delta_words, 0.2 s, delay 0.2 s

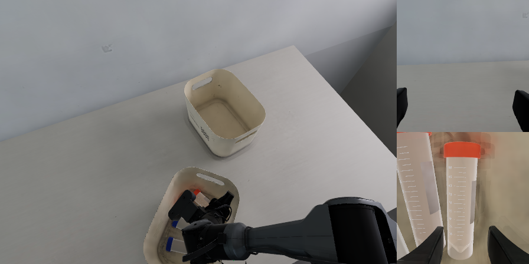R 43 702 155, 18 88 44, 60 -45 66, 42. L -250 489 -98, -46 10 89, 89 10 45, 99. Camera 754, 0 86 50, 100 0 0

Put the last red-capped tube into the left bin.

R left 22 up 7 near 7 tipnear 1 ccw 3 tipleft 4 open 2 L right 0
